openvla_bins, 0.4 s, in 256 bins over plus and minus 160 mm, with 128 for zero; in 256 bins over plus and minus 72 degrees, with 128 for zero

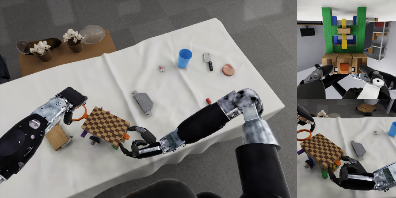R -78 135 666, -90 -40 19, -44 80 -41, 52, tips 28 4 146, 17 77 143, 2 26 75, -14 30 76, -32 34 79. L -264 46 707, -17 37 91, 45 -79 41, 69, tips -16 1 142, -7 92 137, 6 33 70, 22 35 69, 39 39 70. Camera 764, 1 -45 -89

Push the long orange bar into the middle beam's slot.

128 128 128 128 128 128 149 128 128 128 128 128 128 128 128 128 128 128 128 128 128 128 134 130 127 128 128 128 55 128 128 128 128 128 128 128 128 128 128 128 128 128 128 128
